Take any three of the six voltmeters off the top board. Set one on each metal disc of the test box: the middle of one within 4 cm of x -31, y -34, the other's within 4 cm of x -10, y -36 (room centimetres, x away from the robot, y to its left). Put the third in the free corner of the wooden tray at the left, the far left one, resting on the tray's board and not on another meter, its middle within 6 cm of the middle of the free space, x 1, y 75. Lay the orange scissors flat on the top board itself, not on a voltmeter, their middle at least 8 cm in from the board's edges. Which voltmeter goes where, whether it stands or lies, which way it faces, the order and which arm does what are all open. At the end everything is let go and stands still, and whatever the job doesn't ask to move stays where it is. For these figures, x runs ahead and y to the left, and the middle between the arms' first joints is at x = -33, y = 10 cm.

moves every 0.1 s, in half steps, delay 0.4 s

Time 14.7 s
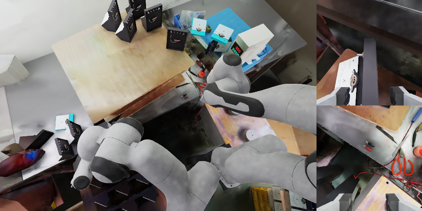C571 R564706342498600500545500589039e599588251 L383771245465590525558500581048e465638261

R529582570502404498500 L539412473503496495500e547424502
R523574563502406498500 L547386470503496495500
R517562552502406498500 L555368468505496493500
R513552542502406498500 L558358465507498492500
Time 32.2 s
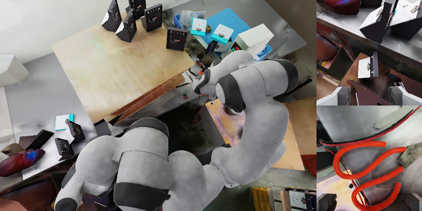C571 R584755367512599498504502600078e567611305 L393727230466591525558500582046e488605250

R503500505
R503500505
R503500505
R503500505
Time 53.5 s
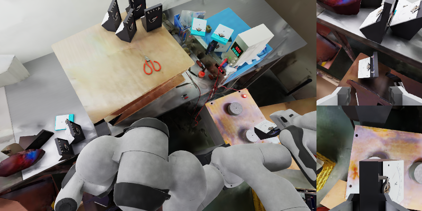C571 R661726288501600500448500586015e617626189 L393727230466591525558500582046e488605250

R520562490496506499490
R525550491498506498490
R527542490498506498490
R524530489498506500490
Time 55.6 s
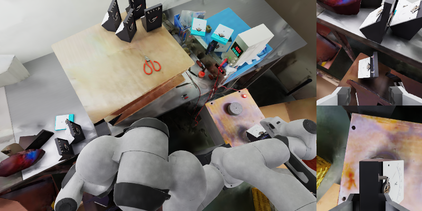C571 R662748286500600501448499585015e631631193 L393727230466591525558500582046e488605250

R496498501
hold
hold
hold
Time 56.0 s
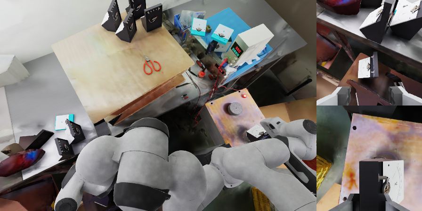C571 R662748286500600500448500585015e631631193 L393727230466591525558500582046e488605250

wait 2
R500500500
hold
R500504500
R500506500
R500508500
R500510500
R500512500500500500532
R500512500500500500532
R500508502500498500529
R500504502500498500508
R502486502
R505470503
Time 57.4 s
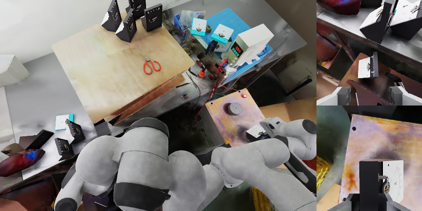C571 R661748286500600500448500585028e631631193 L393727230466591525558500582046e488605250

R507432505
R511404502
R505378505
R500364508494496499500e414452491
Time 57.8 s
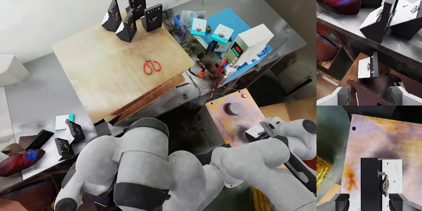C571 R661746287500600501448499586047e630629193 L393727230466591525558500582046e488605250

R479360529494496499500e433468492
R465362548494494501500
R444370573496494501500
R427376593
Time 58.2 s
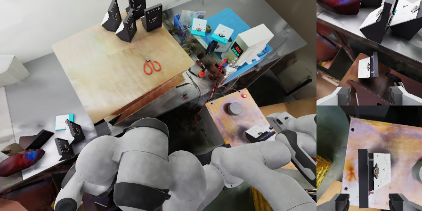C571 R663732290500600503449498586047e624625193 L393727230466591525558500582046e488605250

R415378603
R406380609
R399380605500502502511
R396380599500502502511
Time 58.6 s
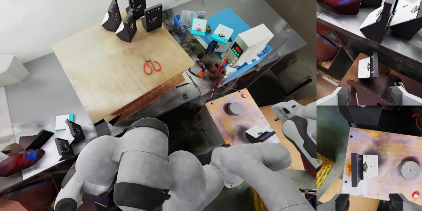C571 R657712299500600500448500586047e617618195 L393727230466591525558500582046e488605250

R388382589500502502508
R382386582
R377388577498504500500
R372390574
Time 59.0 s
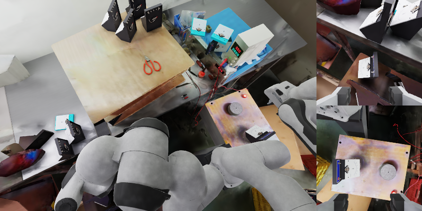C571 R641696316500600500448500585053e623616201 L393727230466591525558500582046e488605250

R373390576
R371388578
R372388580
R370386582495504497500
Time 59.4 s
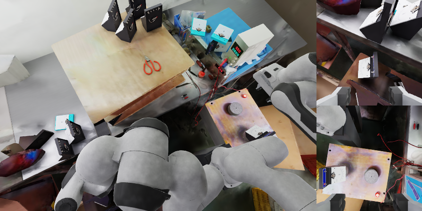C571 R620682328499600502448498586057e629612209 L393727230466591525558500582046e488605250

R370386584495504497500
R371386588495504497500
R371396596495504497500
R373404604496504499500
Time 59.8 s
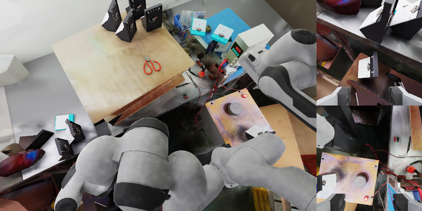C571 R598668339499600502449498586057e629604223 L393727230466591525558500582046e488605250

R373422616495504497500
R375434626495504497500
R376446638497506496500
R375452647497506496500
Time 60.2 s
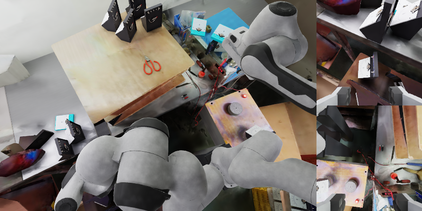C571 R576655350499600502450498586057e621595239 L393727230466591525558500582046e488605250

R377454652497506496500
R377454656
R375450657504502499500
R373448657506498501500
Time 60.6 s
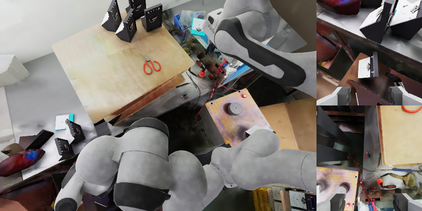C571 R555650366499600500451499587057e604590257 L393727230466591525558500582046e488605250

R373444657517496505500
R373442657526496509500
R375440655540496514500
R373438655549494520500
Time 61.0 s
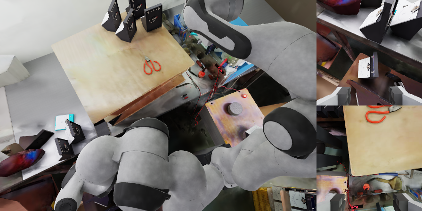C571 R534650386498600500456499590057e581592274 L393727230466591525558500582046e488605250

R388438638552494522500
R401436621550494522500
R429434590541496518500
R451432567531496514500
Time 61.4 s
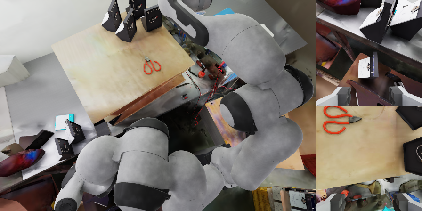C571 R513650407493599512458486589057e563602289 L393727230466591525558500582046e488605250

R474430540520496510500
R488428523514498509500
R497428513512498508500
R500430508509498506500
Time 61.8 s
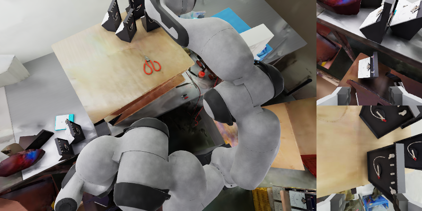C571 R498651423485593532459464584057e555611297 L393727230466591525558500582046e488605250

R501432506509498506500
R501434504507498505500
R502442502507498505500
R504460497
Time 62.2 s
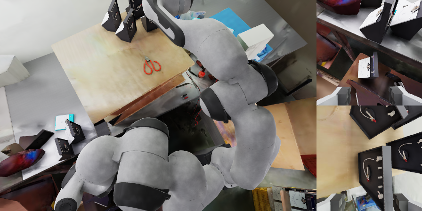C571 R496650426483592536459460582057e554613299 L393727230466591525558500582046e488605250

R505480493
R505494493
R505504493
R503506493
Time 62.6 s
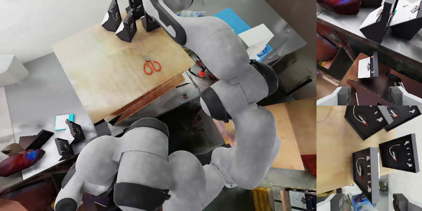C571 R495643428481590540460456580057e554613299 L393727230466591525558500582046e488605250

R503506495
R503504495
R502504498
R502502498
